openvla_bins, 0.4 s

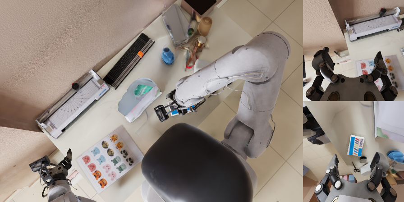R 114 21 1097, -12 24 96, -45 -88 17, 101. L -420 244 1022, -39 -59 71, 88 -47 9, 121. Camera 1236, 0 -21 -98

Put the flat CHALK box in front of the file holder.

152 120 157 126 127 145 236 128 128 128 128 128 128 255
